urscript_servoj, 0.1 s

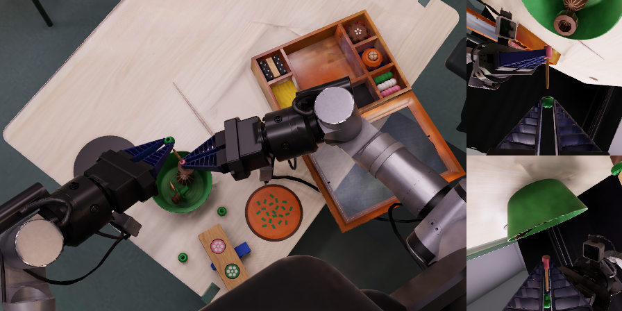R joints -18 -32 13 -74 -110 59 16, 404 -89 98, 31 87 -37, -83 45 34, 10. L joints -34 20 -18 -82 83 59 -52, 434 -68 161, 18 -88 -44, 82 38 -42, 17. Camera 136 -16 1105, 23 -14 -96, -54 -84 0
servoj([-0.3098, -0.5576, 0.2261, -1.2954, -1.9199, 1.0281, 0.2805]) # right
rq_move(231) # right
servoj([-0.5856, 0.3430, -0.3203, -1.4258, 1.4476, 1.0238, -0.9102]) # left
rq_move(212) # left

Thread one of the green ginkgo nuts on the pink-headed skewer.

servoj([-0.3115, -0.5575, 0.2217, -1.2908, -1.9240, 1.0300, 0.2798]) # right
rq_move(255) # right
servoj([-0.5835, 0.3417, -0.3197, -1.4249, 1.4481, 1.0200, -0.9085]) # left
rq_move(255) # left
